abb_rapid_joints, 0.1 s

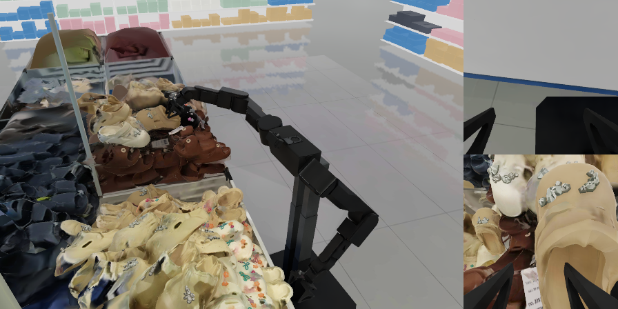R joints -78 90 67 -54 -90 33 53, 503 -722 1252, 74 -3 -68, -5 -100 0, 57. L joints -43 -9 5 87 9 -6 2, 206 280 713, 71 -1 -70, -1 -100 0, 99. Torso joints 20. Base. Camera 902 1136 2191, -33 -77 -55, -92 40 0
T_ROB_R: MoveAbsJ [-77.6,89.7,67.2,-53.7,-89.5,33.4,52.7], vmax, fine, tool0;
T_ROB_R: g_MoveTo 56.6;
T_ROB_L: MoveAbsJ [-43.5,-9.2,5.0,86.5,8.7,-5.9,1.5], vmax, fine, tool0;
T_ROB_L: g_MoveTo 99.5;
Set_torso [20.0];
Set_base [0.0,0.0,0.0];

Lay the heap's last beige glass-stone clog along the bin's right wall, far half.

T_ROB_R: MoveAbsJ [-77.1,88.2,67.7,-51.9,-88.9,33.4,51.4], vmax, fine, tool0;
T_ROB_R: g_MoveTo 58.2;
T_ROB_L: g_MoveTo 99.3;
Set_base [-0.2,-0.1,0.0];
